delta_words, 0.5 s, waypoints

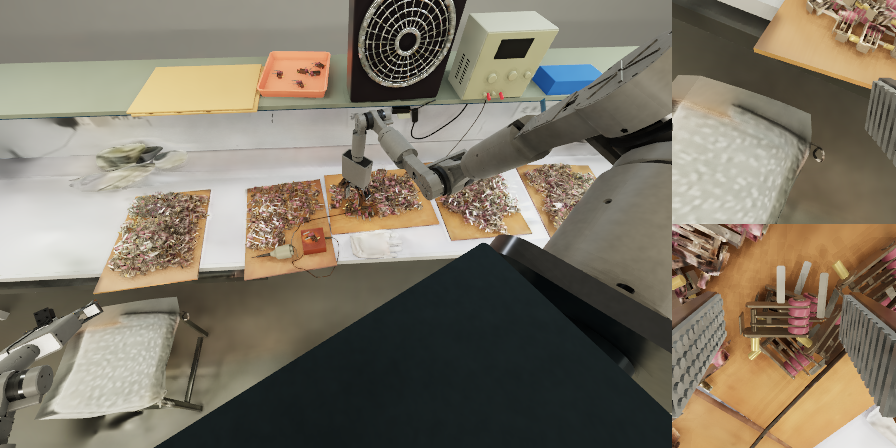R 65 777 665, 0 100 0, 76 1 -65, 55. L -683 725 232, -38 68 63, 86 1 51, 81. Base. Head -31 54. Camera 833, 0 82 58, 100 0 0

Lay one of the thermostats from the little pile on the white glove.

R right 1 down 10 near 1 tipaway 0 open 1 L right 0 tipaway 0 B500500500 E500499
